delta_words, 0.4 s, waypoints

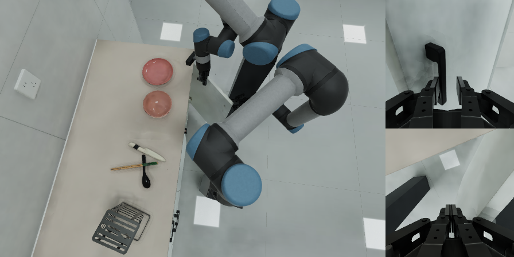R 68 1026 568, 11 94 -33, 47 24 85, 1. L 235 1149 488, -91 37 18, 19 1 98, 24. Camera 1371, 0 96 27, 100 0 0

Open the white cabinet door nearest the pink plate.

R right 5 away 5 ccw 2 close 1 L right 16 up 10 near 9 tipaway 0 close 1
